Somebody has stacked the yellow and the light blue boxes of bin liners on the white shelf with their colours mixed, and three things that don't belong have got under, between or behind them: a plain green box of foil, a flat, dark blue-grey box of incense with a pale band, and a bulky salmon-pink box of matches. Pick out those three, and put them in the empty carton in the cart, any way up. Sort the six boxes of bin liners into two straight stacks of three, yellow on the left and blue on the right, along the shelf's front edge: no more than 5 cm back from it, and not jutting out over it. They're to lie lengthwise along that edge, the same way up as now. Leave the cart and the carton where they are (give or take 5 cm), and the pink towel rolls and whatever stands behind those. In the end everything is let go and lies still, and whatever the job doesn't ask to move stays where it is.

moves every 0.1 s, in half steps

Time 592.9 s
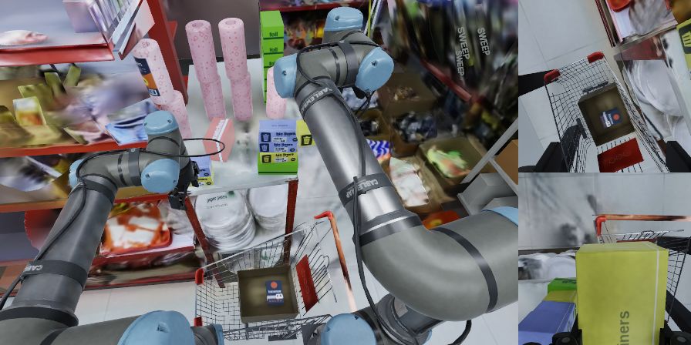C550 R541641403500600500508500400056 L437682375499600501523500597088

L436392561500466500500
L469428599500464498500
L497460619500464498500
L519490632500468498500
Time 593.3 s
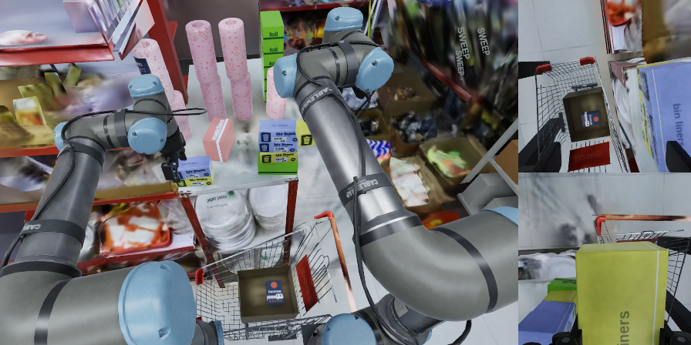C550 R541641403500600500508500400056 L432669393500600500501500600088

L522496628498474500500
L516502597498482500500
L510502570500486500500
L504500531500492500500
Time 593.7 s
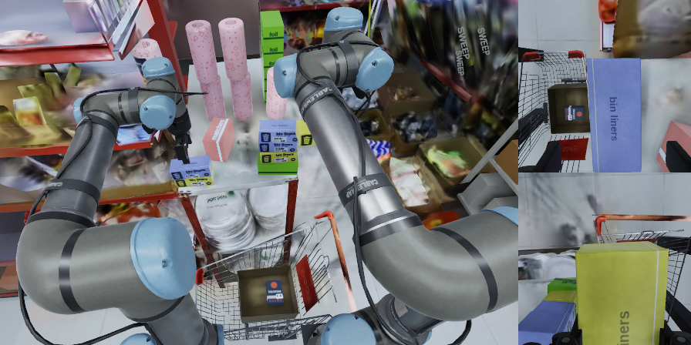C550 R541641403500600500508500400056 L435670409500600500489500599088

L504500515
hold
hold
hold
L500524500500500500491
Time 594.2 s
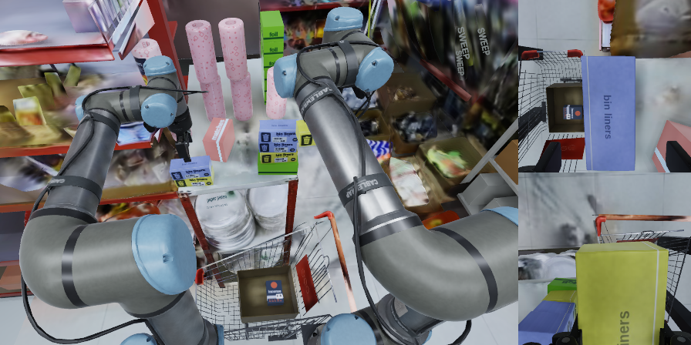C550 R541641403500600500508500400056 L435670410500600500488500599088

L500550500500498500491
L500578498500498500491
L500588498
L498576498
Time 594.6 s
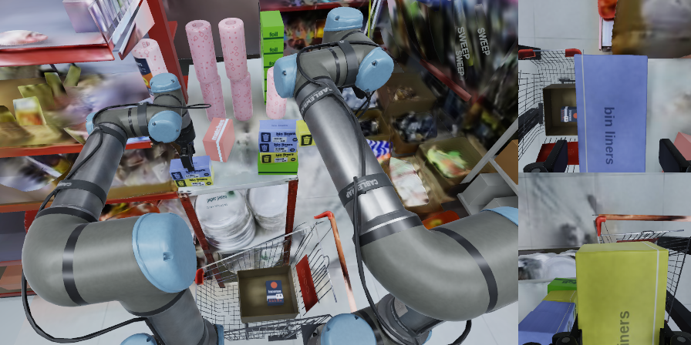C550 R541641403500600500508500400056 L435683410500600500487500599079

L498558500
L500526500500500500460
L500510500500500500460
L500498500500500500460
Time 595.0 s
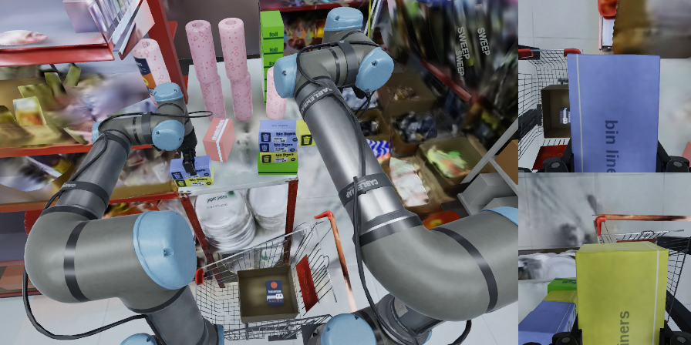C550 R541641403500600500508500400056 L435689410500600500487500599058

L500498500500500500460
L500498500500500500460
L500498500500500500460
L500498500500500500460
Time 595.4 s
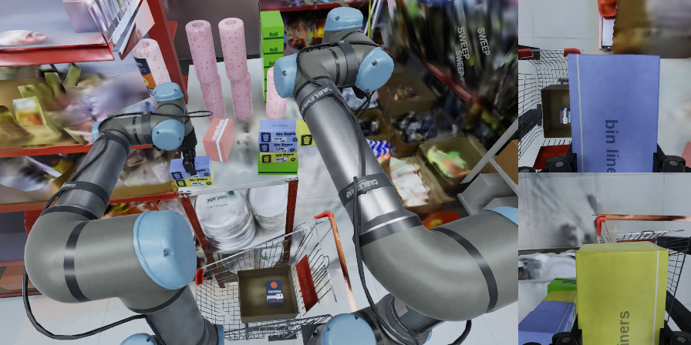C550 R541641403500600500508500400056 L435688410500600499487501599055

hold
L504478501
L508458501
L543444508
L577446513
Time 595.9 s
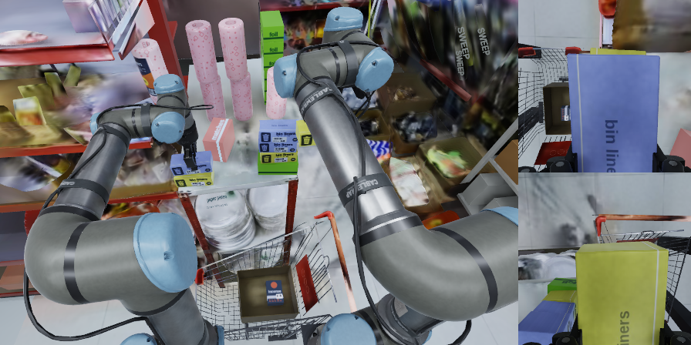C550 R541641403500600500508500400056 L439681411500600499487501599055

L614464519
L626484520
L634502522
L632508521
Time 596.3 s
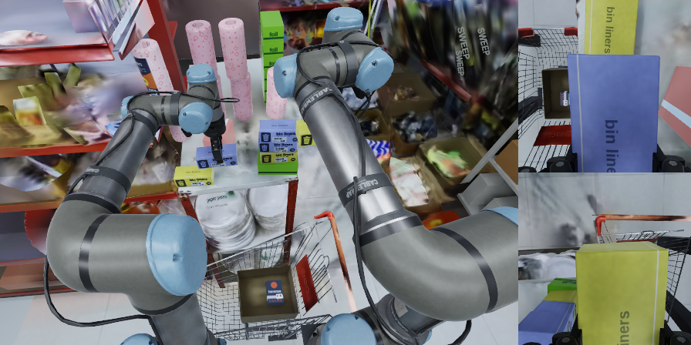C550 R541641403500600500508500400056 L463678415500600500487500599055

L599552516
L565590512
L526602504
L512586502
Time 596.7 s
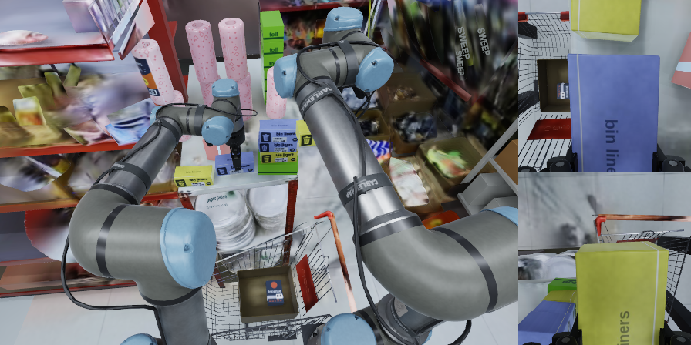C550 R541641403500600500508500400056 L474692416500600500487500599055

L500560500
L500546500
L500524500
L500512500
